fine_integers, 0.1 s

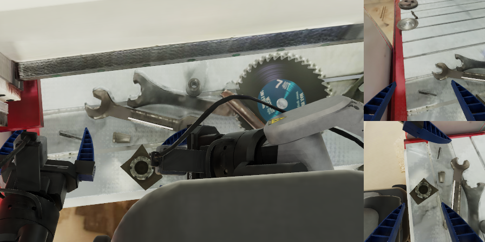R 181 30 86, 6 64 -77, 100 -10 0, 67. L 251 223 100, 82 -12 -57, -15 -99 -1, 102. Camera 133 11 903, 15 -1 -99, -8 -100 0
18124,3047,8645,-19139,-17365,-6910,6679,25092,22314,10014,27209,-2060,14306,10220

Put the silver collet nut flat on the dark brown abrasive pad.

done
